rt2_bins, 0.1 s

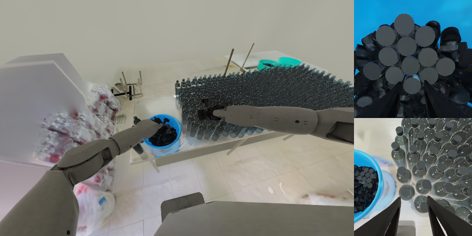R 597 -219 314, 63 0 -77, 0 -100 0, 44. L 667 74 67, 21 -18 -96, -66 -75 0, 35. Base. Head -11 50. Camera 168 46 853, 62 -12 -77, -20 -98 -1

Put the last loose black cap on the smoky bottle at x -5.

0 128 128 128 128 128 128 128 128 128 128 128 128 128 212 128 128 128 128 128
